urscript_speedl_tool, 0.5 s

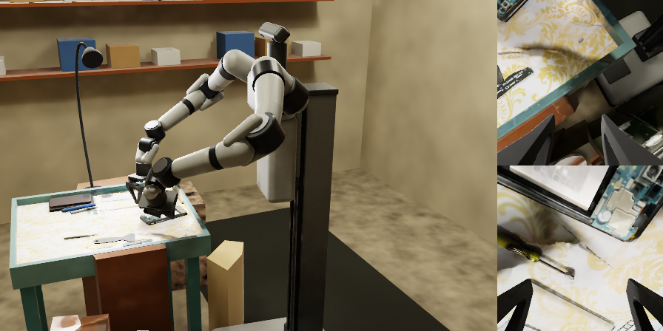R -377 756 1730, -4 100 -6, -47 -7 -88, 79. L -247 672 1409, 14 83 55, 97 0 -26, 40. Base. Camera 812, 0 34 94, 100 0 0

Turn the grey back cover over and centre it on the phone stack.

speedl(in_tool([-0.043, -0.027, -0.011, 0.03, 0.05, 0.68]), a=5) # right
rq_move(29) # right
speedl(in_tool([0.000, 0.000, 0.000, 0.00, 0.00, 0.00]), a=5) # left
rq_move(141) # left
set_base([0.000, 0.000, 0.000])
